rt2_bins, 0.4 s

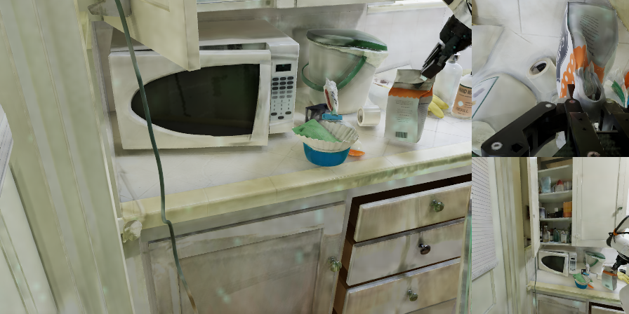R 262 -402 174, 44 -8 -89, -6 99 -12, 16. Camera 178 677 520, 43 -75 -50, -87 -49 0

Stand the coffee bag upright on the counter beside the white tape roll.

0 128 128 118 128 128 128 255
